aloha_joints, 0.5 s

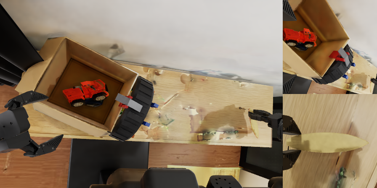R joints -31 -95 47 -66 139 -36 -58, 327 -719 76, 24 9 -97, -36 93 0, 34. L joints -74 123 -31 -133 77 51 -73, 249 302 394, 28 -57 -77, -90 -44 0, 108. Camera 277 230 1019, 9 -27 -96, 8 -96 28
[-1.296, 2.149, -0.542, -2.317, 1.346, 0.885, -1.280, 1.00, -0.548, -1.660, 0.828, -1.150, 2.433, -0.620, -1.017, 0.32]

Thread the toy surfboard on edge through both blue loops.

[-1.296, 2.149, -0.542, -2.317, 1.346, 0.885, -1.280, 1.00, -0.581, -1.669, 0.791, -1.229, 2.345, -0.761, -1.068, 0.00]
